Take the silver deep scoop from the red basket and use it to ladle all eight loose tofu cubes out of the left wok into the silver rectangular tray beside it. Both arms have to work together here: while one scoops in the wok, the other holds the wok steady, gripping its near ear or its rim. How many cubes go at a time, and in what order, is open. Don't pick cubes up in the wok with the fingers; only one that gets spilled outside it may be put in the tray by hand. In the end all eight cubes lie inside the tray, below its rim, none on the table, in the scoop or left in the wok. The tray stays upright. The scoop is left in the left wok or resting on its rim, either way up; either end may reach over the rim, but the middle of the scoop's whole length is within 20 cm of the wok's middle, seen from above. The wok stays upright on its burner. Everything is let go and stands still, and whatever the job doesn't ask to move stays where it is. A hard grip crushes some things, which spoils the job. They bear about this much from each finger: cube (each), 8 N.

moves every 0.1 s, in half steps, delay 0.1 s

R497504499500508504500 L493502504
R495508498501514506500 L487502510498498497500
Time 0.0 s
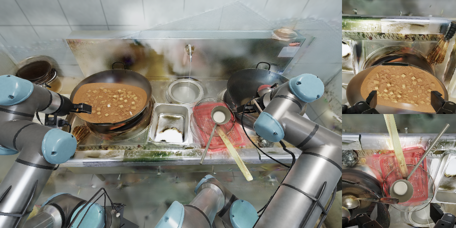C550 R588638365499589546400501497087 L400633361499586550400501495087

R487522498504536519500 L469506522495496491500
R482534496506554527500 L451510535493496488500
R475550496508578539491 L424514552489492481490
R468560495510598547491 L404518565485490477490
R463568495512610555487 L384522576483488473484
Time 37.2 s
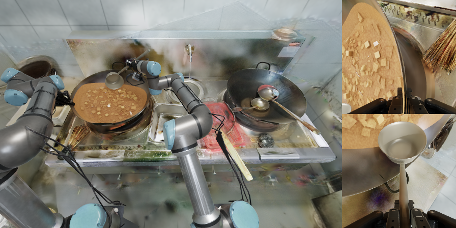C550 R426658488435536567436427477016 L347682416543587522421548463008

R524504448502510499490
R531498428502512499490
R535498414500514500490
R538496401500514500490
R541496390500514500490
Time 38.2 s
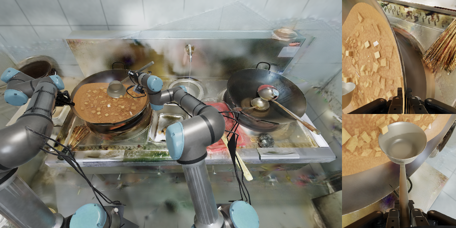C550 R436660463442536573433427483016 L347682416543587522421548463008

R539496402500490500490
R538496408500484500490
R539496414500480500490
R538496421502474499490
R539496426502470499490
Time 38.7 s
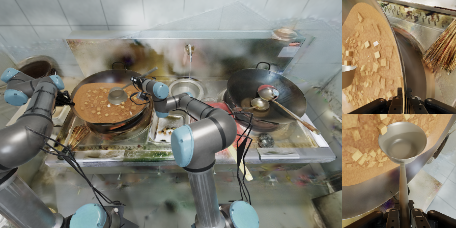C550 R441660449438536569435427479016 L347682416543587522421548463008

R538496433503464501490
R539496439501460502490
R539498444501462502490
R540498448500464500490
R534498458496474497490
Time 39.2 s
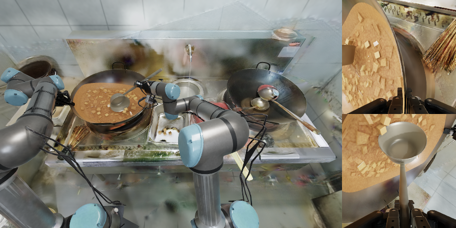C550 R446660439426536557440427467016 L347682416543587522421548463008

R526498469494482494490
R504496466492490493490
R483496457491494491490
R499498473488496491490
R518498492488498491490
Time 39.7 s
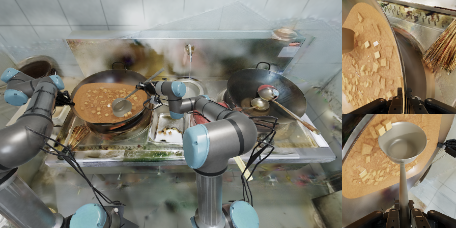C550 R449660433422539548441427464016 L346682416543587522421548463008

R543500515487498489490
R560502533489500488490
R539492513490500490490
R513484486490500490490
R486474459492500493490
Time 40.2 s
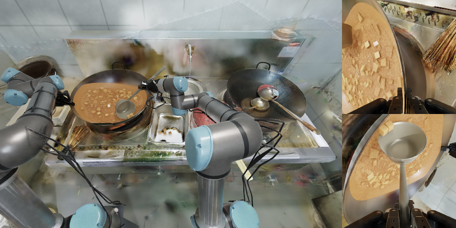C550 R453661434424547545438428469016 L346682416543587522421548463008

R470466443494500494490
R493464458
R524468477
R532476491
R530484500
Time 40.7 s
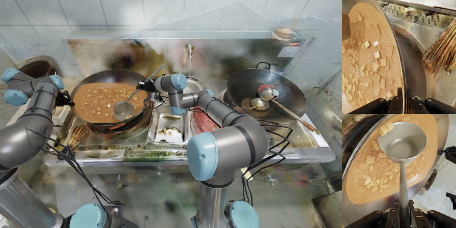C550 R452657428425550543436429471016 L346682416543587522421548463008

R521490500
R512494500
R506498499
hold
hold
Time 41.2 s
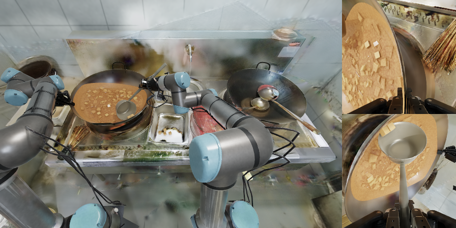C550 R455655428425551543435429471016 L346682416543587522421548463008

hold
hold
hold
hold
hold
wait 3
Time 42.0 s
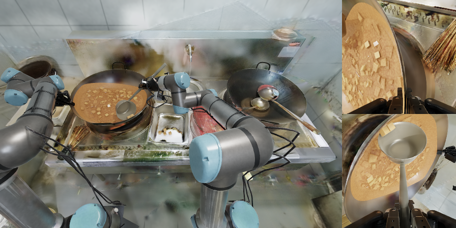C550 R455655428425550543435429471016 L346682416543587522421548463008

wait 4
R511488487506500503490
R523480471510500506490
R536458450524500507490
R548436430534498508490
R554418412547498506490
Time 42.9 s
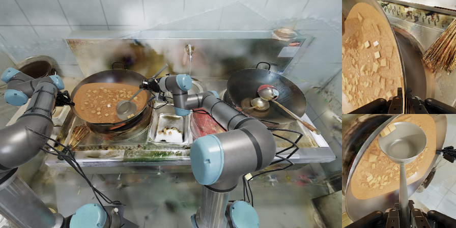C550 R457653426424547545437430468016 L346682416543587522421548463008

R557406402557498503490
R546406410553498496490
R533410420547500490490
R507432434538500481490
R485450444529502474490
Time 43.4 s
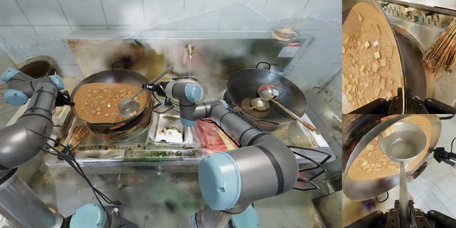C550 R464640413424535555437440451016 L346682416543587522421548463008

R465470467521500468490
R455482486513500463490
R445488512506500458490
R441494533501500453490
R419498539494498448490
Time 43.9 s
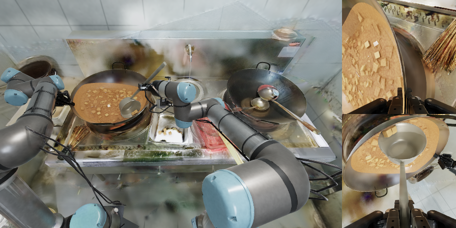C550 R460635409430541559428457445016 L346682416543587522421548463008

R400502538488496442490
R381506541482494439490
R370510543477492435490
R396518572458496446490
R426524601441502460490
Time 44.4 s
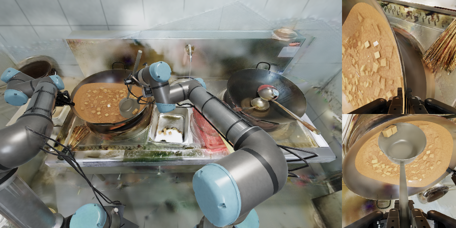C550 R444636417445564554419476446016 L346682416543587522421548463008

R471548628419518481490
R509568646402534500490
R550598639390556516490
R580622627385572523490
R597628592392580528490
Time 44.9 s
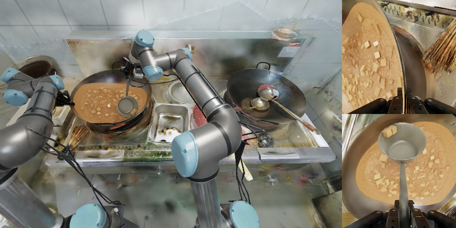C550 R440644436456586526412464468016 L346682416543587522421548463008

R604628563402584530490
R590604534422572525490
R573582516442560519490
R549556505460540511490
R530534500476524506490
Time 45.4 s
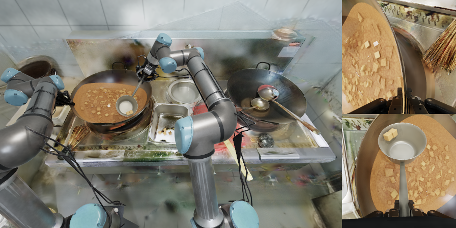C550 R454661445449586504417450523016 L346682416543587522421548463008

R517514497489512504490
R508504498495506503490
R505500497
hold
R502496499
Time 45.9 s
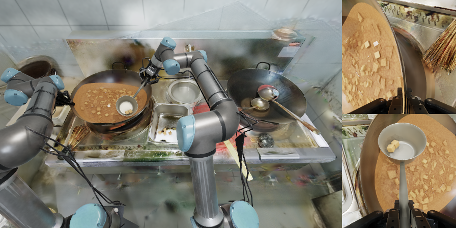C550 R456665445448585501420450534016 L346682416543587522421548463008

hold
hold
hold
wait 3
R499496498505504502490
R500490496512506505490
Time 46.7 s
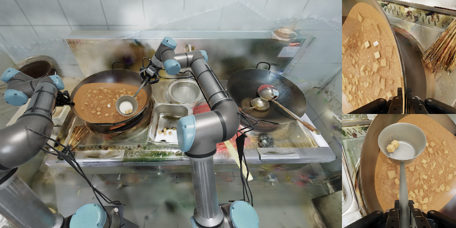C550 R457664445447585501420450534016 L346682416543587522421548463008

R497476483531518510490
R497462470546528518490
R487448443567542517490
R477438421583552518490
R451438397591560511490
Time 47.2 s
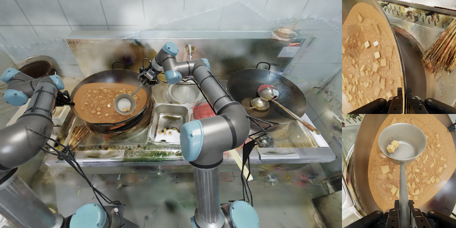C550 R456660443444580522427440532016 L346682416543587522421548463008

R430438379596566504490
R399446369593570494490
R374452362590572489490
R372472374576564485490
R377490388565556484490
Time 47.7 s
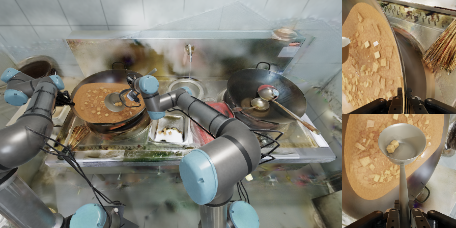C550 R443653427461558572434428522016 L346682416543587522421548463008

R406520415548540487490
R433536437535528492490
R459542459522516494490
R476544474514510497490
R486536476508504498490
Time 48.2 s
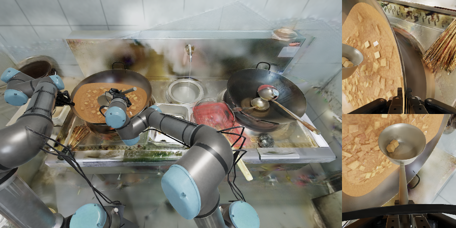C550 R430654415481539590434427518016 L346682416543587522421548463008

R491528475506502499490
R493524463
R492518454
R490514441
R490508432
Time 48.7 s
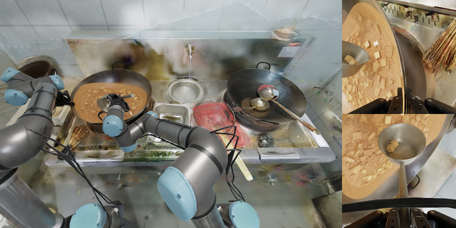C550 R428658410482536591433427516016 L346682416543587522421548463008

R492502440496500500490
R494500453491500500490
R476500470488500502490
R455498481485500502490
R477500483485500502490
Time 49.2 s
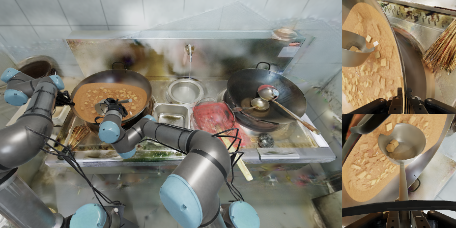C550 R427659402482539590434428518016 L346682416543587522421548463008

R505498481483500503490
R539504480483500503490
R562502479483502503490
R534498483483502503490
R498490485483502503490
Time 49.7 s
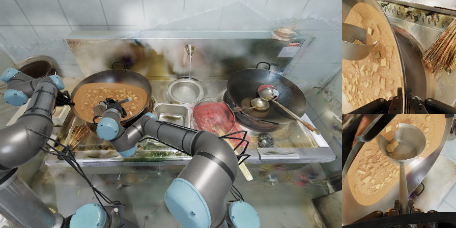C550 R428659400482546587434428524016 L346682416543587522421548463008

R462480485488500502490
R438470487492500502490
R464466477
R497474470
R513482474
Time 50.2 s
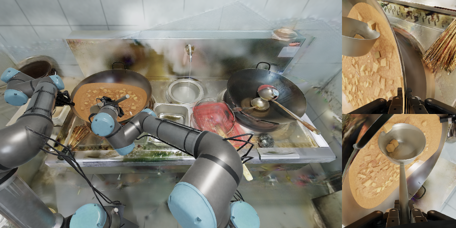C550 R424655397481551584435429528016 L346682416543587522421548463008

R518486479
R513494486
R507498492
R504500495
R503500498
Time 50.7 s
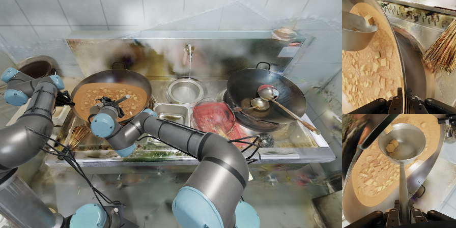C550 R426653394481551584435429529016 L346682416543587522421548463008

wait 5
R497492483506500499490
R495484466510498497490
R492466440521498493490
R492450420529498491490
R492438404536498487490
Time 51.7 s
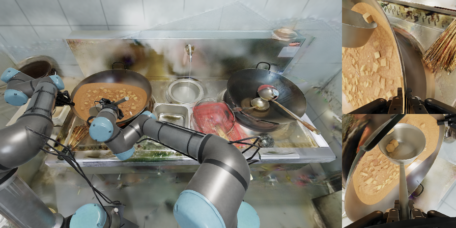C550 R426651391482548586434429526016 L346682416543587522421548463008

R493430394541500484490
R496430406535500485490
R498434423526500485490
R493458451515500489490
R490478474505500493490
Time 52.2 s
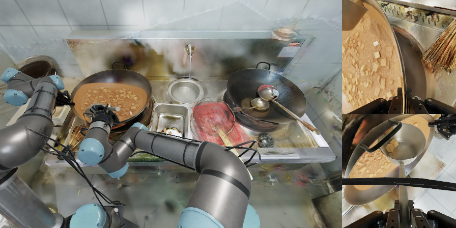C550 R425642377484533593429431513016 L346682416543587522421548463008

R496490497495500498490
R505502518487500501490
R519510538477500504490
R530514554471500505490
R521516571462500505490
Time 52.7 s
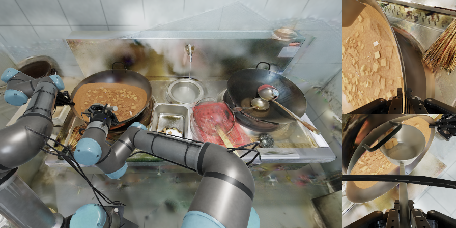C550 R425641377485536592428432515016 L346682416543587522421548463008

R508516580456500507490
R501516591448500509490
R496518599441500510490
R511520602435502516490
R530522602432504522490
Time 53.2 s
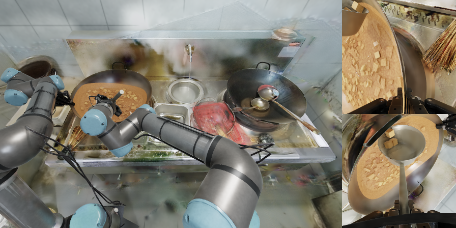C550 R427643389483557581430435531016 L346682416543587522421548463008

R544540595429510533490
R555554586427518541490
R557568569429526549490
R558578555431532552490
R551578533439534550490
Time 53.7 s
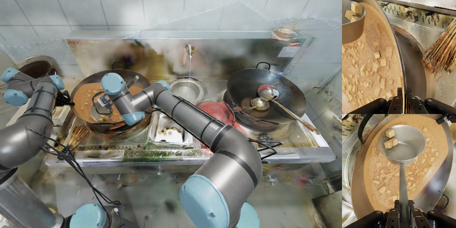C550 R433650403476579557444441558016 L346682416543587522421548463008

R545576514447536545490
R533562502460530534490
R525548495469526527490
R515530494480516518490
R509518495488510511490
